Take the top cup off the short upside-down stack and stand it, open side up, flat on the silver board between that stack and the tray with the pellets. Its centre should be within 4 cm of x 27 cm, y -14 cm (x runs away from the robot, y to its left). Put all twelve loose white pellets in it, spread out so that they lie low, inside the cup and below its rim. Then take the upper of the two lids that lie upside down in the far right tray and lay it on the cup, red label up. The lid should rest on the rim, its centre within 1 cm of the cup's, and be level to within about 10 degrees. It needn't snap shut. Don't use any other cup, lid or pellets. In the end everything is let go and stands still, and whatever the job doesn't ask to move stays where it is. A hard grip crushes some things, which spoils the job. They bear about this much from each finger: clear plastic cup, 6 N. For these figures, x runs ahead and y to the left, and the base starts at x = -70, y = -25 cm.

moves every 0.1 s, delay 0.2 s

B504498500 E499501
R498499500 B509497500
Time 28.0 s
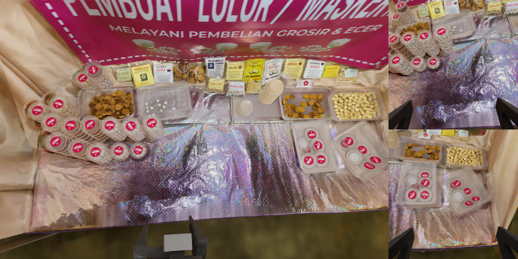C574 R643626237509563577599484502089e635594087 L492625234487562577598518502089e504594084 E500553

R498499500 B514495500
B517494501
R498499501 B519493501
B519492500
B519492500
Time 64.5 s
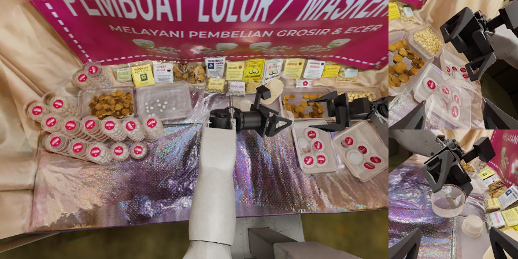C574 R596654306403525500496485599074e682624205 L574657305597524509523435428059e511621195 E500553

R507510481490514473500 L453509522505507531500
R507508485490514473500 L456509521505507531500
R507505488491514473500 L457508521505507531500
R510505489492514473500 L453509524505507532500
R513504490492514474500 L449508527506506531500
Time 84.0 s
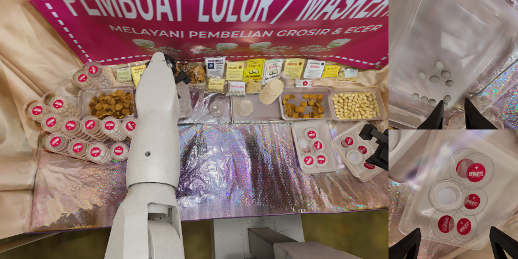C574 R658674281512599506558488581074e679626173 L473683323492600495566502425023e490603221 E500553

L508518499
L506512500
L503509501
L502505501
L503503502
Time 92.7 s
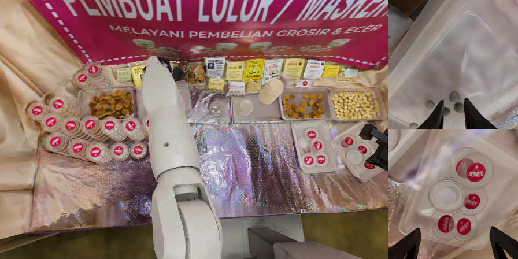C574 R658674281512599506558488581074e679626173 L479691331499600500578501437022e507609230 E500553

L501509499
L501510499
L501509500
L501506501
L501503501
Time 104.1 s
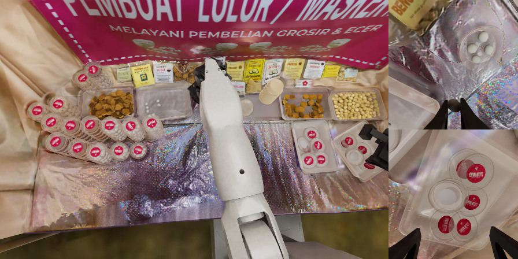C574 R658674281511599506557488581074e679626173 L521681323500600501563500422014e544623218 E500553

L510519494499509501500
L493511496499503502500
L490504499
L490500501
L491500501
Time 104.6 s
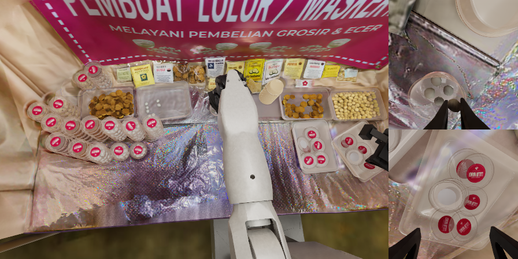C574 R658674281512599506558488581074e679626173 L531688321502600500551499414014e546624215 E500553

L491500500
L491500500
L494500500
L497501501
L498501500
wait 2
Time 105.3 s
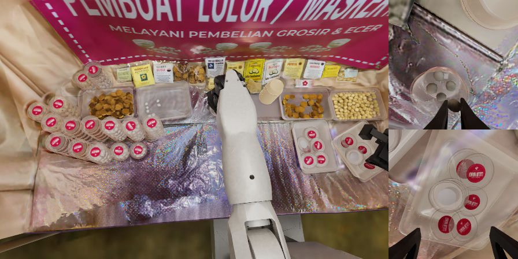C574 R658674281512599506558488581074e679626173 L529688321500600500551500414014e545624214 E500553

hold
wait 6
L500502500501500500514
L500502500501500500510
L494492501500496500505
L487484502499491500500
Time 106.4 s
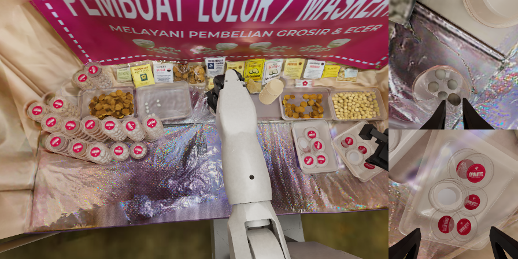C574 R658674281512599506558488581074e679626173 L529687321500600501552500414024e544624215 E500553

L463479507500486500500
L443478510501484501500e469496512
L429484513502482501500e463493516
L423493513501482502500
L425500512500482501500
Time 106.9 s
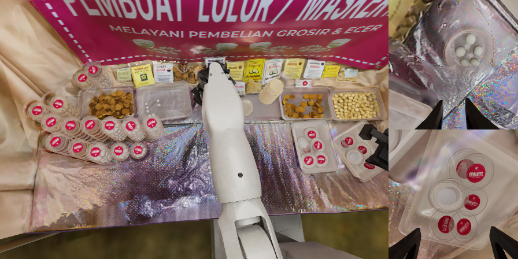C574 R658674281512599506558488581074e679626173 L510679323501600501569500428024e538622219 E500553

L432501512500482500500
L439507513500485500500
L444514512500489500500
L463520508500494500500
L480523506
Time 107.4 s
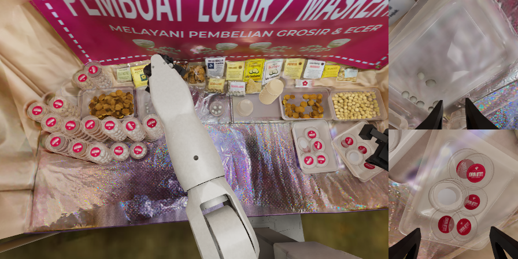C574 R658674281512599506558488581074e679626173 L476682327499600500587501450024e525616229 E500553

L496519504
L507515501
L508509502
L507509502
L506507501
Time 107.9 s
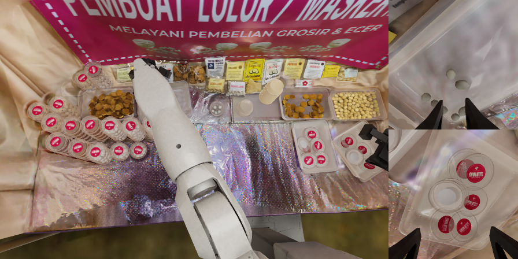C574 R658674281512599506557488581074e679626173 L469689328498600500588502452024e522612235 E500553

L506504502
L504502502
L504502502
L503502501
L502502500
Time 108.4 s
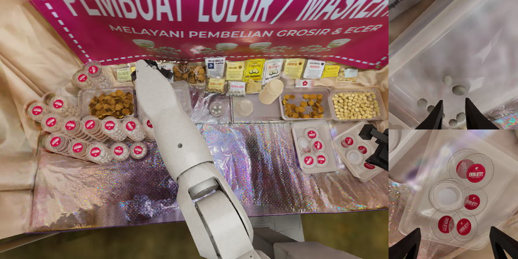C574 R658674281512599506557488581074e679626173 L471690328499600500588501452024e522612235 E500553

L500502500
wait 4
L503503501
L505504502
L505505502
L503504501
L500506500
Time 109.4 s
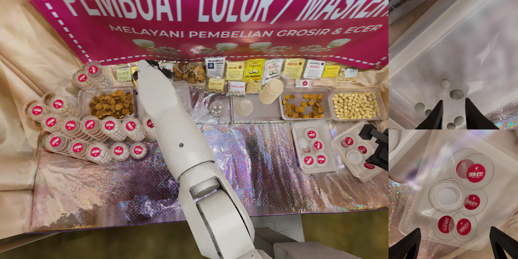C574 R658674281512599506557488581074e679626173 L472691329499600500587501452024e523611236 E500553

L499508500
L500509500
L501509500
L501506500
L501503500
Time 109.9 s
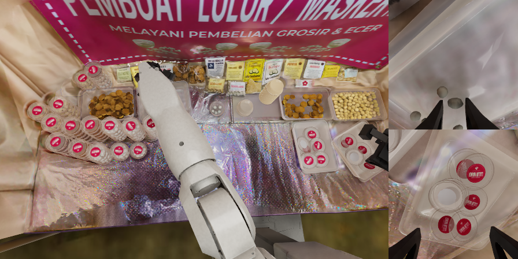C574 R658674281512599506557488581074e679626173 L472694329499600500588501452024e523611237 E500553

L501502500
hold
L501502500
L501502500
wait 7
L500502500500500499495
L500502500500500499495
L499501500500500500495
L499501499500500500495
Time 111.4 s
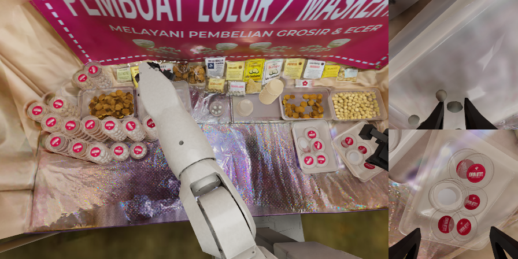C574 R658674281512599506557488581074e679626173 L472694329499600501588501452019e523611237 E500553

L499501500500500500495
L499501500500500500495
L499499502500500500495
L499497503500500500495
L500484501500500500509
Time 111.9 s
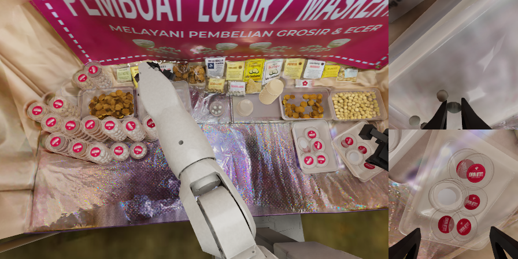C574 R658674281512599506557488581074e679626173 L472694329500600501588501452015e524611236 E500553

L501471499
L520463499501503502500
L541463497500506502500
L563482494500513501500
L576499495500519499500
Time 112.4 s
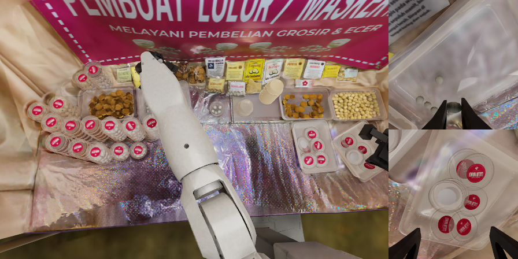C574 R658674281512599506557488581074e679626173 L483677330498600501584502446016e528615231 E500553

L580509492499521499500
L577509492499521500500
L565516495500519500500
L555524496500517500500
L536524497500512500500
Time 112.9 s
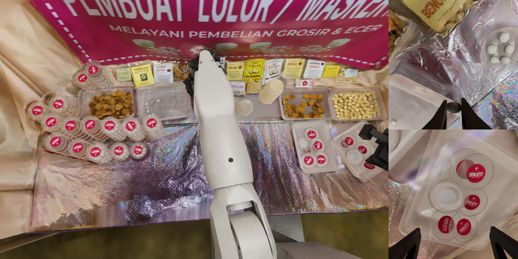C574 R658674281511599506557488581074e679626173 L520681330499600501560501420016e538621223 E500553

L524520496499508500500
L509512497499503500500
L501505500e495502499
L498502500e494502499
L495501500
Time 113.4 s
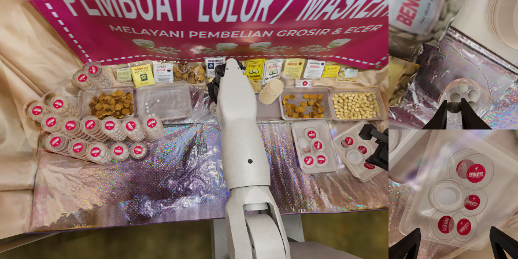C574 R658674281512599506557488581074e679626173 L531688329501600500551500414016e543621222 E500553

L493501500
L494501500
L497501500
hold
hold
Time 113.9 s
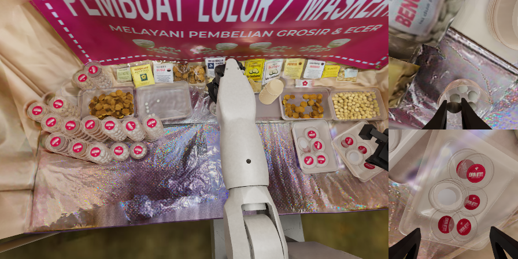C574 R658674281512599506557488581074e679626173 L530688329500600500551500414016e542621222 E500553

hold
L500501500500500500514
L500501500500500500505
L492492501500499500500
L484483501500498500500
L460478505501496500500
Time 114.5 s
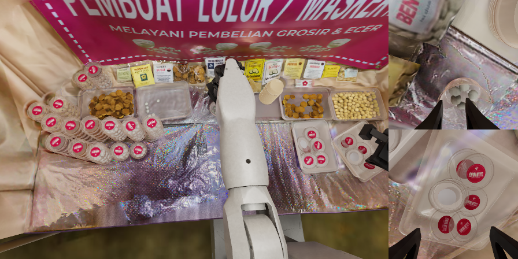C574 R658674281512599506557488581074e679626173 L529687329500600500552499414021e540621222 E500553

L439479507501494501500
L426486509501493501500e458491511
L424494509500494501500e456488514
L423499508500494501500
L424499508500494501500
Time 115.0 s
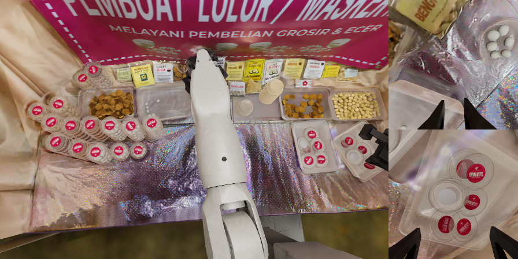C574 R658674281512599506557488581074e679626173 L503679330501600500559500420021e528618226 E500553

L435506509500495500500
L441513509500497500500
L462520506e482484520
L480523504e489488516
L495518503
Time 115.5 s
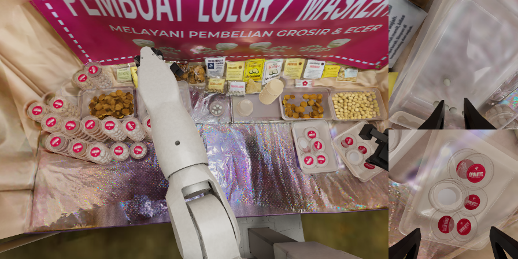C574 R658674281512599506557488581074e679626173 L469685333499600501566501425021e515610234 E500553

L504513501
L507509502
L508509503
L508506502
L507503502
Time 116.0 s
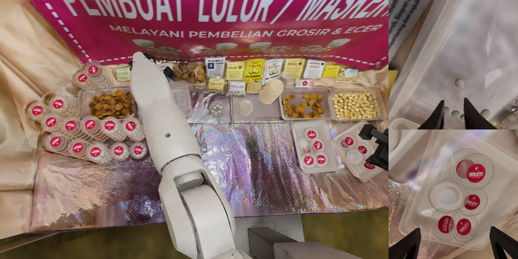C574 R658674281512599506557488581074e679626173 L468690332498600500566501425021e513607237 E500553

L505502502
L505502501
L505502502
L505502501
L504502501
L503502501
L501502500
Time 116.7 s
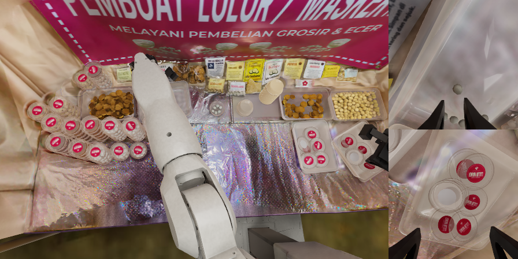C574 R658674281512599506557488581074e679626173 L469690333499600500565501424021e514607238 E500553

hold
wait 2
L502505501
L503509501
L504511501
L505512501
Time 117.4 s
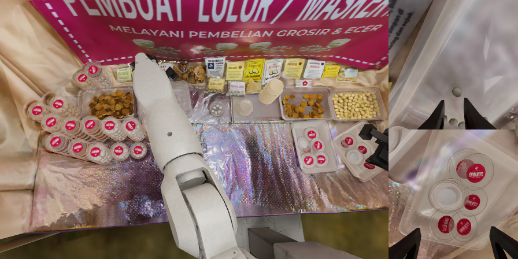C574 R658674281512599506557488581074e679626173 L470691333499600500565501424021e514607238 E500553

L504508501500499499495
L502504501500499499495
L501502500500500500495
L500501500500500500495
L499502500500500500495
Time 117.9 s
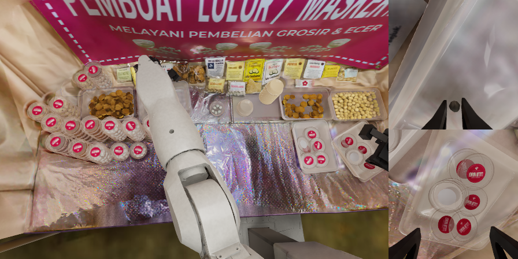C574 R658674281512599506557488581074e679626173 L472694334500600500566500424015e515606240 E500553

L499503499500500500495
L500490500500500501495
L501478499500500501495
L516465497501500500495
L530461493501501501509
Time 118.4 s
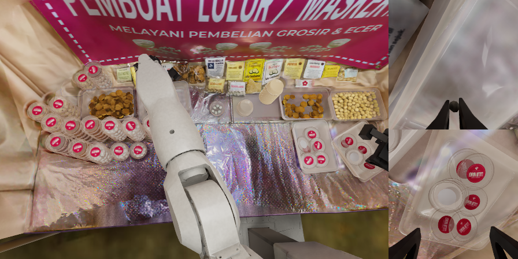C574 R658674281512599506557488581074e679626173 L473689334501600501565500424011e516608237 E500553

L548477488500503501500
L563495486500505500500
L573506484499506499500e516520472
L574508482499507499500e513517474
L566508483499506500500
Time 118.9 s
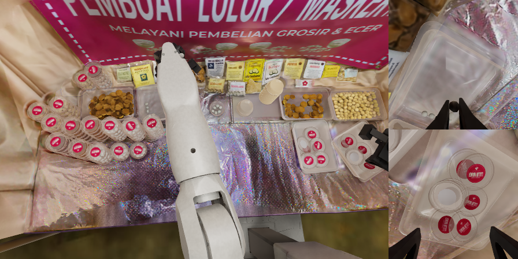C574 R658674281511599506557488581074e679626173 L501678331500600501560501420011e522617225 E500553

L560509486500505500500
L555518488500505500500
L551524490500505499500
L534522492500503500500e512506494
L521519493499502500500e506504496
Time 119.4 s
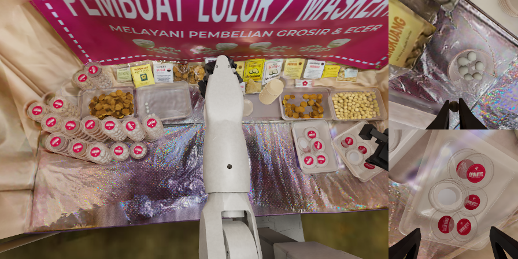C574 R658674281512599506557488581074e679626173 L527683327500600502552502415011e529621218 E500553

L506510497
L496504500
L496502500
L497501500
L498501500
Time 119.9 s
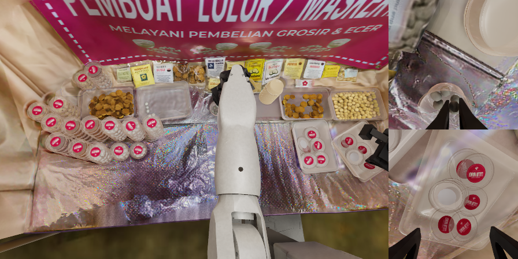C574 R658674281512599506557488581074e679626173 L534688325501600500551500414011e533622217 E500553

L498501500
L498502499
L498502500
L498502500
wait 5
L500501500500500500514
L500501500500500500513
L491492500498497502508
